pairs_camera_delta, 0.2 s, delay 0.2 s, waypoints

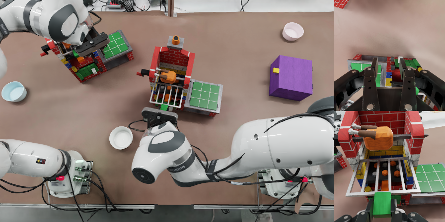R -14 -1 848, 16 -53 84, 98 19 -6, 29. L -303 -245 868, 0 32 95, -83 52 -18, 41. Camera 1063, 0 -32 -95

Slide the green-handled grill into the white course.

R: position x=+3 y=-16 z=+5 rotation rx=-0.2 ry=-0.1 rz=+0.0 grip=-29 | L: position x=+0 y=+0 z=+0 rotation rx=+0.0 ry=+0.0 rz=-0.7 grip=+1
